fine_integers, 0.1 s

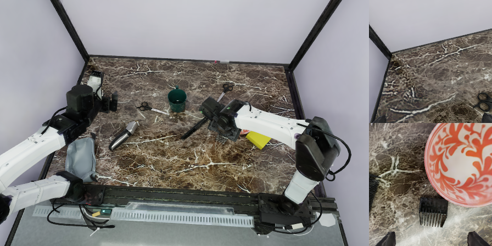R 278 -168 89, 33 -16 -93, -44 -90 0, 73. L 351 321 219, 91 2 -42, -7 -98 -21, 91. Camera -121 -11 866, 48 1 -88, 5 -100 1
27774,-16848,8880,29259,-6727,5638,7293,35081,32059,21921,-25269,2611,-16059,9120

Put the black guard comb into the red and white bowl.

26713,-16755,7077,29020,-7629,5009,7190,35082,32059,21923,-25268,2610,-16060,9120
